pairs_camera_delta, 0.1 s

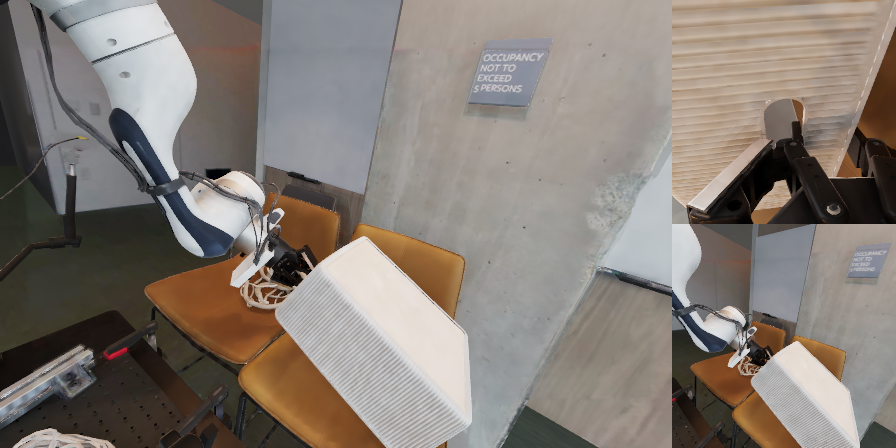R -55 152 653, 72 64 27, -69 59 43, 39. Camera 541, 14 -93 -33

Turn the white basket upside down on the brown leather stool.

position x=-11 y=+42 z=+22 rotation rx=-1.0 ry=+2.2 rz=-4.9 grip=-39
